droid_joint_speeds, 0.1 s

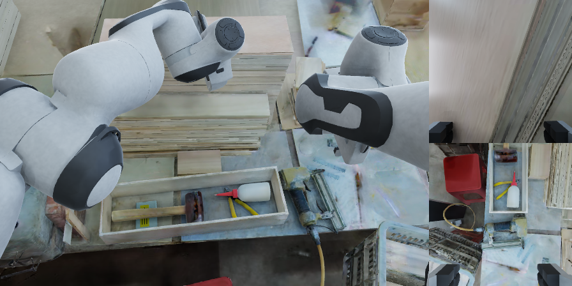R joints 24 5 -17 -130 2 134 -56, 521 -274 419, -1 -1 -100, 96 28 -1, 67. L joints -34 51 17 -75 34 141 53, 772 83 375, 53 35 -77, -64 -42 -64, 78. Camera 44 -76 1059, 54 9 -84, 16 -99 0

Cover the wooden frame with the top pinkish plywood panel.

[0.00, 0.00, 0.00, 0.00, 0.00, 0.00, 0.00, 0.13, -0.08, -0.14, 0.03, -0.24, 0.06, 0.05, -0.10, 0.01]
